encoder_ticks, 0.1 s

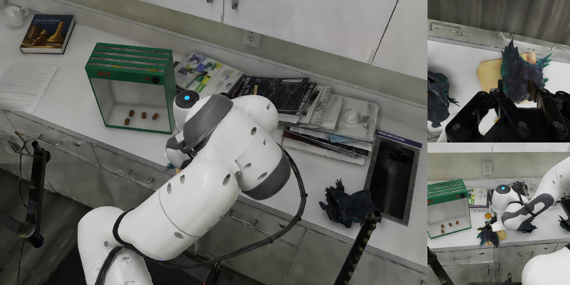R joints -38 49 45 -125 -77 150 51, 522 147 99, 13 5 -99, -24 97 2, 47. Camera -135 -285 1227, 52 28 -80, 47 -88 0
1620,2602,2564,625,1170,3760,2634,47

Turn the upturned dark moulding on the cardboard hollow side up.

1587,2515,2534,501,1008,3853,2765,62
